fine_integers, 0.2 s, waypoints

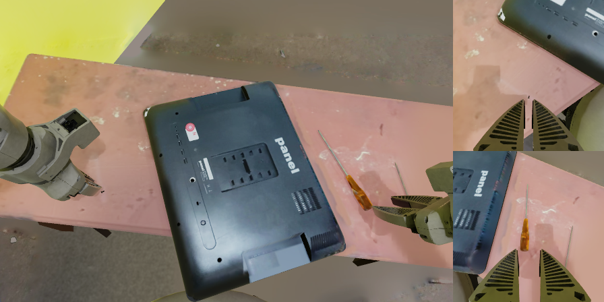R 468 -399 66, 38 15 -91, 36 -93 0, 42. L 542 219 61, 12 -11 -99, -70 -72 0, 14. Camera 303 0 713, 43 -9 -90, -7 -100 7
46771,-39904,6630,-29498,-5504,-6343,4242,54234,21874,6114,28482,-11582,2367,1404

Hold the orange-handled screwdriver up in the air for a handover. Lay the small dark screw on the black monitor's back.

48278,-38556,5723,-29531,-5069,-6497,4408,54876,21280,4395,28645,-11657,1716,1478
